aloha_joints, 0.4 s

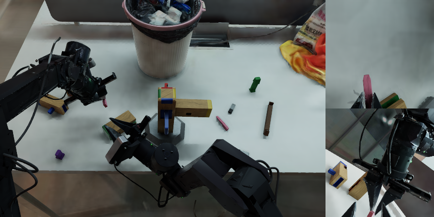R joints 49 139 67 86 -8 -43, 362 167 120, 52 83 22, 54 -51 67, 24. L joints -7 118 95 -41 9 -33, 487 225 79, 38 -21 -90, 37 -86 36, 7. Camera -2 12 716, 58 2 -81, 6 -100 2
[-0.117, 2.056, 1.653, -0.717, 0.162, -0.582, 0.07, 0.861, 2.418, 1.178, 1.500, -0.137, -0.754, 0.27]

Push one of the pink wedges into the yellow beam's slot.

[-0.020, 1.922, 1.512, -0.761, 0.462, -0.679, 0.00, 0.861, 2.418, 1.178, 1.500, -0.137, -0.754, 0.26]
